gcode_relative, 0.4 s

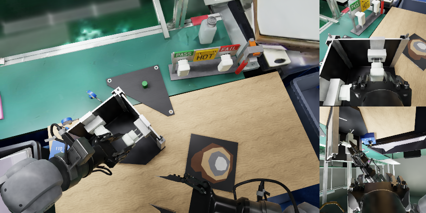R 314 111 268, 0 97 -26, -100 0 0, 59. L 421 232 128, 49 -36 -80, -58 -81 1, 39. Camera 363 114 768, 28 7 -96, 23 -97 0

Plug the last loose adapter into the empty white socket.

T1 G91 G1 X0.0 Y0.0 Z0.0 A0.0 B0.0 C0.0 S59.7
T2 G91 G1 X5.8 Y-3.9 Z-0.4 A0.0 B0.0 C0.0 S0.0
